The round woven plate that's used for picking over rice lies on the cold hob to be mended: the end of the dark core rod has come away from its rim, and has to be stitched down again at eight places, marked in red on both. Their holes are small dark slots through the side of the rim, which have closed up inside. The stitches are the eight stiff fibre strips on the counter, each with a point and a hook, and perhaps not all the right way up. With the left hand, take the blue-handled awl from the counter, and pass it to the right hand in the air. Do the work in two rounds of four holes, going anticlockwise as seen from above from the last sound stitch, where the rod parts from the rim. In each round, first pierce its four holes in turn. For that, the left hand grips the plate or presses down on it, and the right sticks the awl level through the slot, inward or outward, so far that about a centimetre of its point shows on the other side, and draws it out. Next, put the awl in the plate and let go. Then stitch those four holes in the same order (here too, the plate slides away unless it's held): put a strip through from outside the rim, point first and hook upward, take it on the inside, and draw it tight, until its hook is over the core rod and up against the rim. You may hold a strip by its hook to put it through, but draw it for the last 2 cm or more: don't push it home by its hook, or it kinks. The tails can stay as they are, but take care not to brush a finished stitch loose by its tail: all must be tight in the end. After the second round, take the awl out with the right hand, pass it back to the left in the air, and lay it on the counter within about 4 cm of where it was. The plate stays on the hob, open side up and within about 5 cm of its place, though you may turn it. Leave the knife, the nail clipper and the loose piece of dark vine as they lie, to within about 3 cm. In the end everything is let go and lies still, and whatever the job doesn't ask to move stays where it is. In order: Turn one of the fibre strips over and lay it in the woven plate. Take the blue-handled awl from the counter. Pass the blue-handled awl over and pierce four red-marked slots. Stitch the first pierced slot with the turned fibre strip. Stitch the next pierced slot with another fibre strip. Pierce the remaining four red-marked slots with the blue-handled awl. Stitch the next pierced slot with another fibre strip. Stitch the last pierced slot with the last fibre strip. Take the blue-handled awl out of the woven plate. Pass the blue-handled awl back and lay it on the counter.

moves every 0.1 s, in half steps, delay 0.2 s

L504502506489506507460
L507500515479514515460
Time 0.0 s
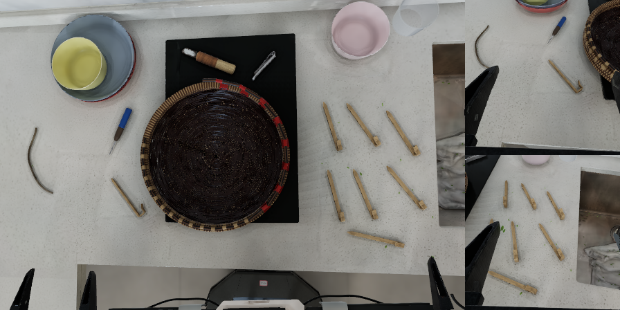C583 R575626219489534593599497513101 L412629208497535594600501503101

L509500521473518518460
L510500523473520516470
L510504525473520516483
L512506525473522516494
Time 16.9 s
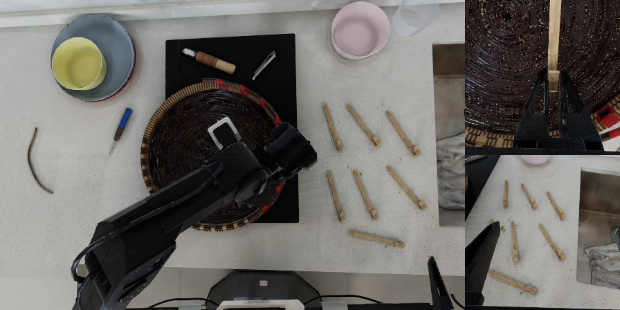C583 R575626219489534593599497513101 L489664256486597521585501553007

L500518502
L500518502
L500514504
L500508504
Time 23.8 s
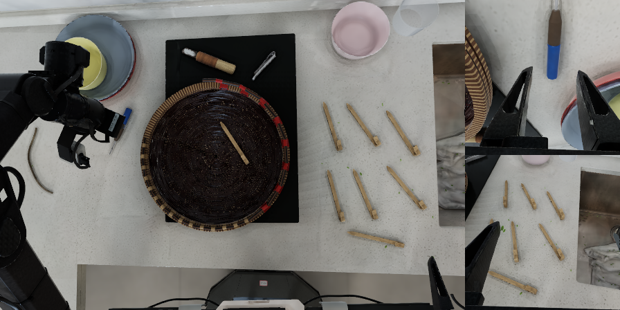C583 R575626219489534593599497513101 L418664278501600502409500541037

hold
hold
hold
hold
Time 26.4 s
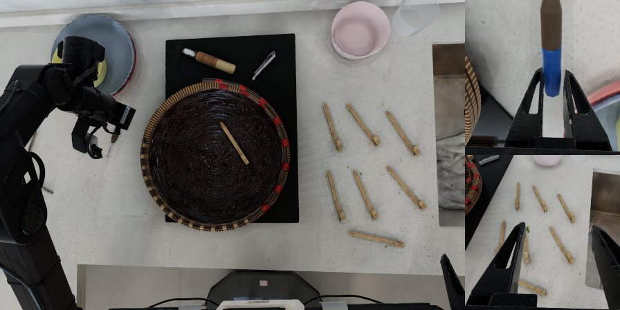C583 R570621222476538590597506523045 L421666283498600504411496546014

R457468535481480515500 L531438488515534515490
R461472539481484515500 L531442486515534513490
R455476539479480515500 L533444486517534513490
R457480541479482515500 L533448484517534511490
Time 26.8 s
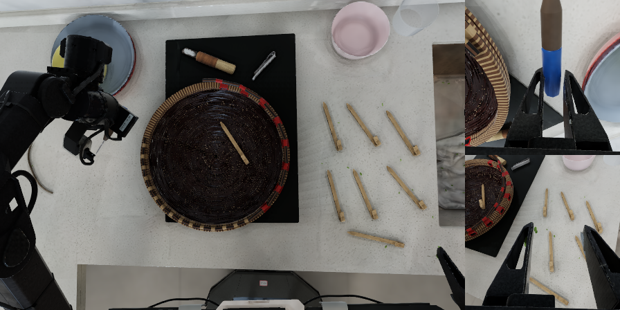C583 R562614227461542582592518534042 L426657281491599513424485563014

R455482543479482515500 L537452483518534507490
R451488543479480515500 L539458483520532505490
R449488545479480515500 L539464481522532506490
R449494545479482513500 L544470477524534502490
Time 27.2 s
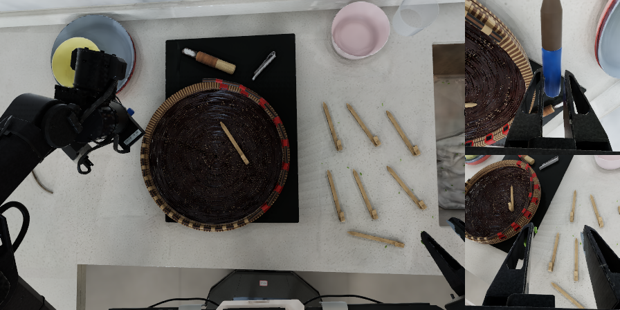C583 R554609234447546571585532542042 L433649279488596527442472577014

R447496546479482513500 L546474475524532500490
R445500544477480514500 L546478475524532498490
R445504546477482512500 L548482475522534496490
R445512546477482512500 L546484473522532496490
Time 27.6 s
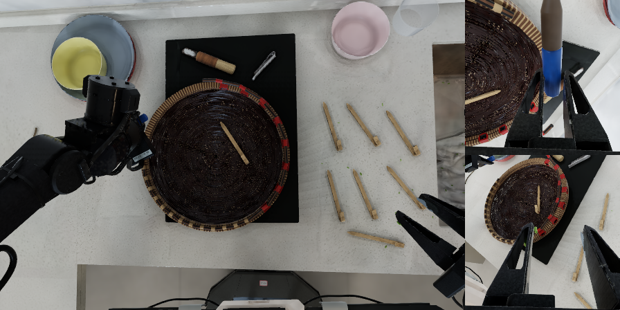C583 R544606242434548558575546548042 L442646275495590543462458583014

R441516544475482512500 L548482473524532496490
R441520544475482510500 L548482473524532496490
R437522542475482512500 L548484473524532496490
R437530538475482512500 L548484473524532496490
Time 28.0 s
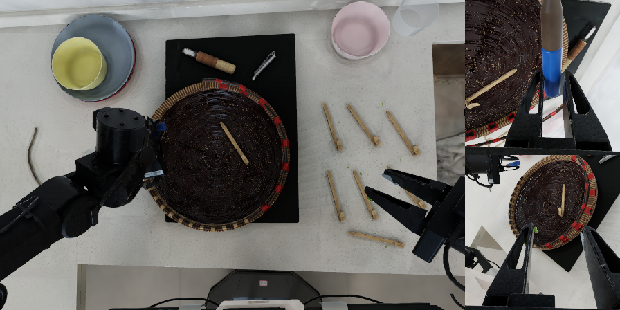C583 R533606250423547543564558549042 L452644271508582556481446582014

R437534536475482510500 L548484473524534496490
R435536536475482510500 L548484473524534496490
R434540533475482510500 L548484475522532494490
R434546528473484508500 L548484473522532494490
